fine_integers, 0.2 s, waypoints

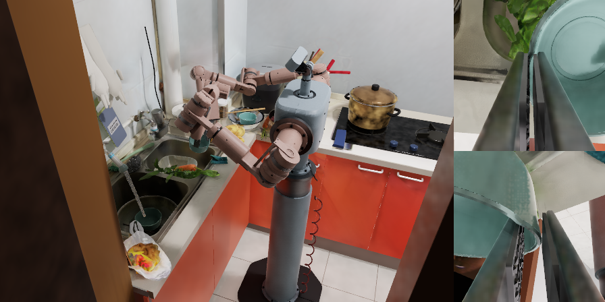R 444 -28 350, -30 42 -86, -61 -78 -16, 10. L 462 59 362, 22 -5 -98, 13 -99 7, 1. Camera -250 1457 1394, 31 -77 -56, -93 -37 0
44436,-2826,34967,-26271,8394,6123,1025,46236,5856,36209,30558,2059,3301,136

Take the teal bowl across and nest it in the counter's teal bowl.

44369,-2816,34925,-26279,8376,6172,0,46293,5916,36219,30589,2041,3337,0
